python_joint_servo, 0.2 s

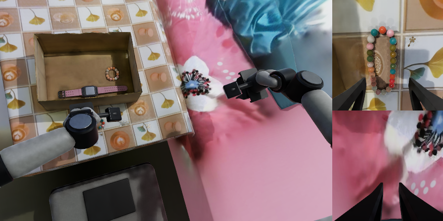R joints -58 89 -65 -90 -3 -14 -64, 349 -483 175, 0 1 -100, 100 7 0, 21. L joints -48 27 -77 -108 -13 69 -58, 372 27 41, -1 0 -100, -100 3 1, 54. Camera 213 5 798, 19 -32 -93, -26 -93 27
right.servo_j([-1.005, 1.552, -1.142, -1.565, -0.045, -0.242, -1.118])
right.gripper.move(0.021)
left.servo_j([-0.838, 0.468, -1.335, -1.879, -0.224, 1.206, -1.014])
left.gripper.move(0.054)

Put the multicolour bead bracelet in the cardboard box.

left.servo_j([-0.830, 0.458, -1.328, -1.856, -0.229, 1.198, -1.006])
